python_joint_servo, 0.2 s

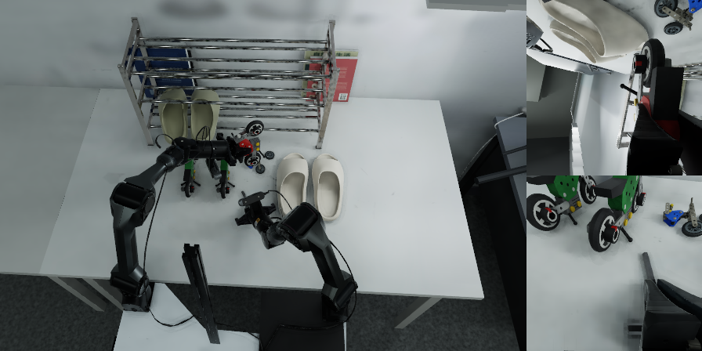R joints 50 117 -37 26 -46 -6, 323 -16 10, 75 39 -53, 46 -89 0, 8. L joints -17 114 -82 -84 46 -85, 441 -3 180, 34 -86 -39, 88 43 -19, 23. Camera -349 -123 1351, 51 4 -86, 6 -100 -1
right.servo_j([0.869, 2.037, -0.654, 0.455, -0.807, -0.107])
right.gripper.move(0.008)
left.servo_j([-0.292, 1.983, -1.431, -1.466, 0.800, -1.486])
left.gripper.move(0.023)

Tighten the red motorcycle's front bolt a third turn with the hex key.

right.servo_j([0.869, 1.962, -0.654, 0.500, -0.714, -0.160])
right.gripper.move(0.000)
left.gripper.move(0.000)
